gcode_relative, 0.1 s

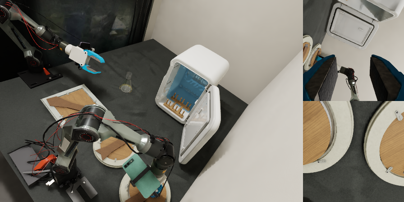R 285 -579 51, 11 -5 -99, -22 97 -7, 37. L 277 60 228, 54 -84 -1, 36 22 91, 49. Camera -44 -707 863, 52 50 -69, 83 -50 27

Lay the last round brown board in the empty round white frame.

T1 G91 G1 X0.0 Y0.0 Z0.0 A0.0 B0.0 C0.0 S20.4
T2 G91 G1 X0.0 Y0.0 Z0.0 A0.0 B0.0 C0.0 S49.2
